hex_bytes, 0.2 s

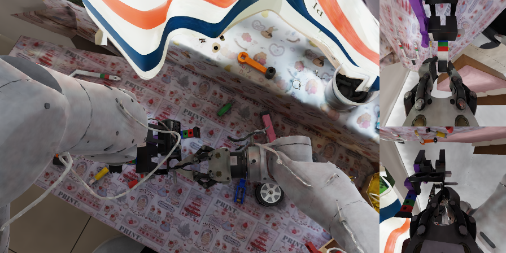R -25 890 116, -99 12 -3, 3 -1 -100, 4. L -146 841 140, -12 99 0, 2 1 -100, 22. Camera 1030, 0 97 23, 100 0 0

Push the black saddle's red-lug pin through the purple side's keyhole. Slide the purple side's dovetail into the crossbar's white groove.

800800800800800800FFF8187FB7E07F17B77F3FFF
